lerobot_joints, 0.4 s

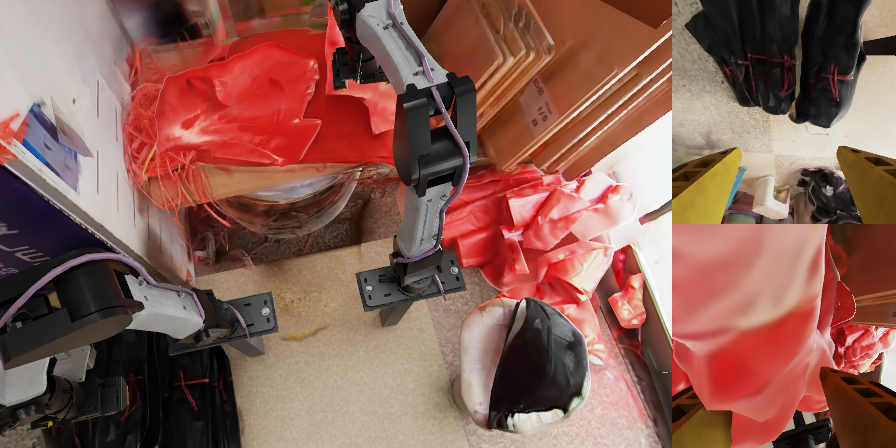R joints 7 102 93 -71 12 15, 371 -182 589, 20 -18 -96, -19 -97 14, 71. L joints 107 101 46 -30 -4 107, -95 457 399, -9 7 -99, 1 -100 -7, 94. Camera -198 11 1313, 37 -9 -93, -22 -98 0
{"right_j1.pos": 6.8, "right_j2.pos": 102.3, "right_j3.pos": 93.4, "right_j4.pos": -70.6, "right_j5.pos": 11.8, "right_j6.pos": 15.5, "right_grip.pos": 75, "left_j1.pos": 107.5, "left_j2.pos": 100.6, "left_j3.pos": 46.1, "left_j4.pos": -30.0, "left_j5.pos": -3.8, "left_j6.pos": 106.6, "left_grip.pos": 100}

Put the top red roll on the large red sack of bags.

{"right_j1.pos": 6.6, "right_j2.pos": 104.9, "right_j3.pos": 92.7, "right_j4.pos": -73.7, "right_j5.pos": 10.9, "right_j6.pos": 15.2, "right_grip.pos": 33, "left_j1.pos": 106.8, "left_j2.pos": 112.2, "left_j3.pos": 41.1, "left_j4.pos": -9.6, "left_j5.pos": 0.1, "left_j6.pos": 104.0, "left_grip.pos": 100}
